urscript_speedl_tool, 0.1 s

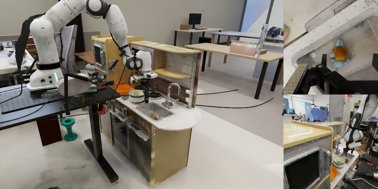R 33 570 1204, 3 99 -13, -6 13 99, 76. Camera 718, 0 40 92, 100 0 0

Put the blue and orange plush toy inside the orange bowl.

speedl(in_tool([-0.034, -0.020, 0.062, 0.02, -0.02, 0.07]), a=5)
rq_move(33)
